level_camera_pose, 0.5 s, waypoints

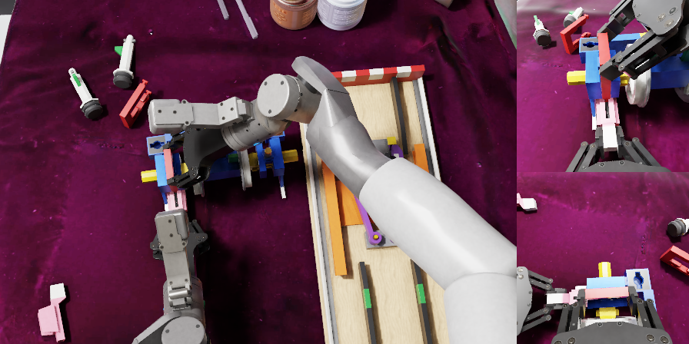R -134 1008 349, -70 70 -10, -15 -1 99, 50. L -130 1075 275, -13 51 85, 99 0 15, 14. Camera 1113, 0 95 32, 100 0 0
R467752337430570490485499599050 L468769319487551585599500515014

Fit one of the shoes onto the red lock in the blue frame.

R467752337430570489484499599008 L467769322487551585599500516000
